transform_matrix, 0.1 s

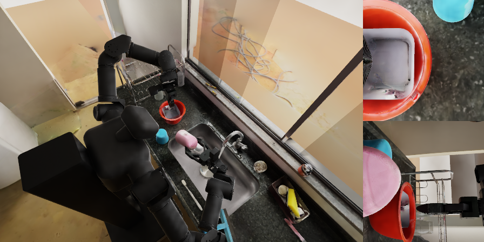R 321 -49 246, -12 99 -8, 99 11 -5, 71. L 370 230 266, 1 0 -100, 17 99 0, 0. Camera -12 -460 1181, 33 49 -81, 83 -56 0
right matrix: 0.039 0.993 -0.115 0.321 0.090 0.111 0.990 -0.049 0.995 -0.049 -0.085 0.246; gripper: 0.071
left matrix: -0.986 0.169 0.007 0.370 0.169 0.986 -0.003 0.230 -0.008 -0.002 -1.000 0.266; gripper: 0.000

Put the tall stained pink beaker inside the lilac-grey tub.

right matrix: 0.078 0.993 -0.086 0.330 -0.252 0.103 0.962 -0.015 0.965 -0.054 0.258 0.322; gripper: 0.030
left matrix: -0.985 0.170 0.007 0.370 0.170 0.986 -0.002 0.230 -0.007 -0.001 -1.000 0.266
